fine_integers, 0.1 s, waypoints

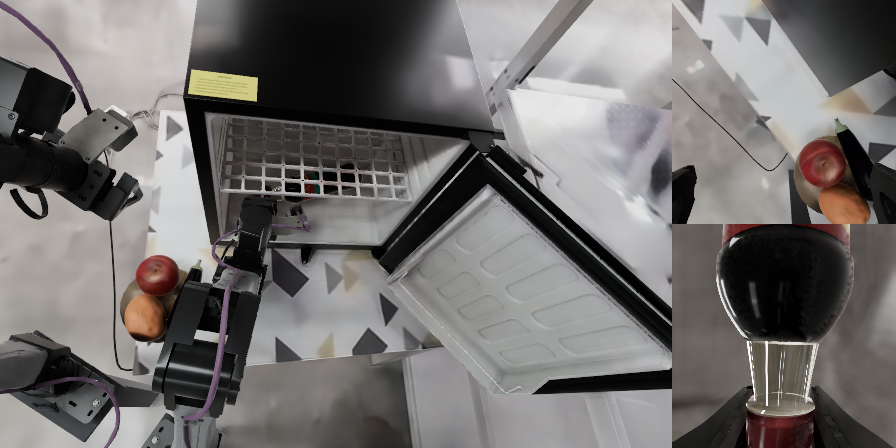R 498 32 112, 89 33 -32, -22 -31 -93, 30. L 281 190 311, 48 -2 -88, -3 -100 1, 90. Camera 115 -163 871, 48 4 -88, 47 -85 22
49764,3212,11188,-17697,9740,-9481,2979,28102,18998,31091,30276,-457,7801,8960

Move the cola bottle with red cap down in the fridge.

49149,2673,8586,-18311,10468,-9233,0,28099,18993,31104,30274,-460,7805,8960
